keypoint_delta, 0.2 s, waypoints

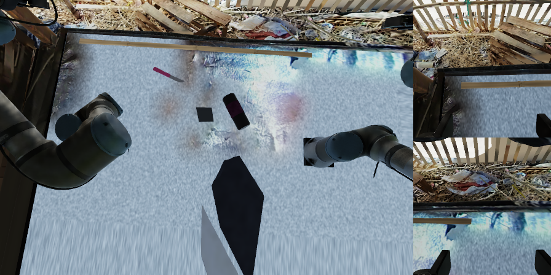R 629 666 498, 1 86 50, 100 2 -4, 87. L -577 669 578, 3 86 50, 100 1 -8, 88. Camera 1109, 0 98 18, 100 0 0

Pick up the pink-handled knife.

L551569566510519424538506513
